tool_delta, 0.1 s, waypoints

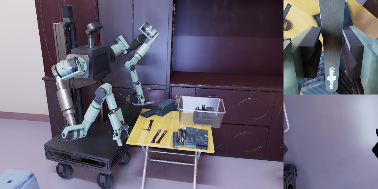R -102 755 1267, 27 96 -9, -36 1 -93, 75. L 1 766 1907, 23 95 21, -42 -10 90, 19. Camera 905, 0 34 94, 100 0 0

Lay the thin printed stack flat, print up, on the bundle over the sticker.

R499500500500500500500 L495502507500501501481
